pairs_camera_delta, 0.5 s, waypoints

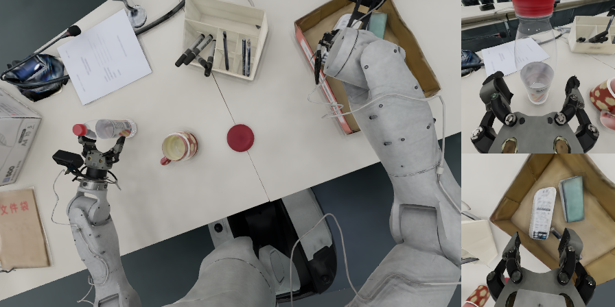R 278 -277 597, 25 -53 81, 93 35 -6, 82. L -389 -66 749, 19 -98 3, 96 19 -19, 110. Camera 771, -21 12 -97

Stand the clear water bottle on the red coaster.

R: position x=-1 y=+0 z=+0 rotation rx=-0.2 ry=+0.0 rz=+0.0 grip=+1 | L: position x=+3 y=-18 z=-1 rotation rx=-0.6 ry=-0.1 rz=+0.2 grip=-40
